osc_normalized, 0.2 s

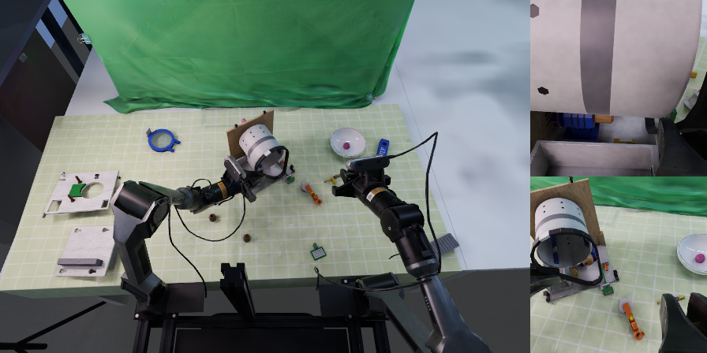R 259 -221 256, 80 25 -55, 26 -96 -6, 13. L 342 7 88, 51 -81 -27, -84 -54 3, 11. Camera -136 -10 934, 49 0 -87, 1 -100 0

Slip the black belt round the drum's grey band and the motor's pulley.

[0.000, 0.000, 0.000, 0.000, 0.000, 0.000, 0.73, -0.002, 0.000, -0.002, -0.034, 0.043, -0.003, 1.00]
